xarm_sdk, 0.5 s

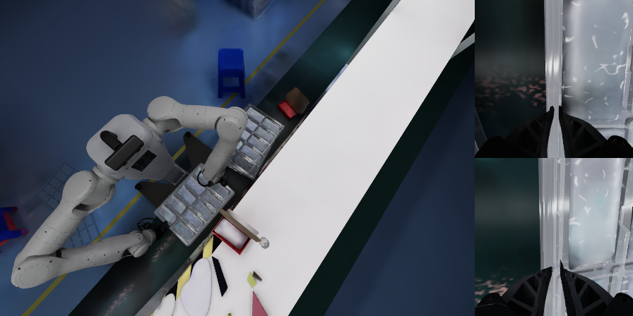R 211 -246 47, 4 29 -96, 2 96 29, 13. L 259 161 53, 0 2 -100, -3 -100 -2, 10. Camera 468 90 1224, -17 21 -96, 77 64 0
right.set_servo_cartesian([211.3, -245.9, 46.6, 163.1, 1.6, 178.1])
right.set_gripper_position(136)
left.set_servo_cartesian([259.1, 160.7, 52.5, -178.6, -0.1, -1.7])
left.set_gripper_position(106)

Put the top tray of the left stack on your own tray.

right.set_servo_cartesian([212.3, -247.4, 45.0, 163.2, 1.7, 178.1])
right.set_gripper_position(275)
left.set_servo_cartesian([260.8, 161.9, 50.6, -178.1, 0.0, -1.7])
left.set_gripper_position(266)
